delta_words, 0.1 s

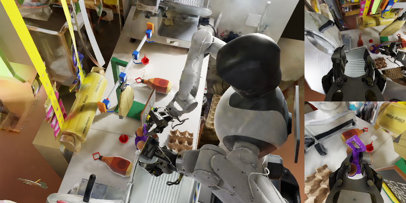R -25 1213 619, -77 35 -53, -56 0 83, 18. L -16 926 375, -76 57 31, 37 0 93, 51. Camera 1335, 0 84 55, 100 -1 0

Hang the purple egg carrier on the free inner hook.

R left 1 up 11 tipleft 1 close 18 L right 0 tipaway 0 open 1
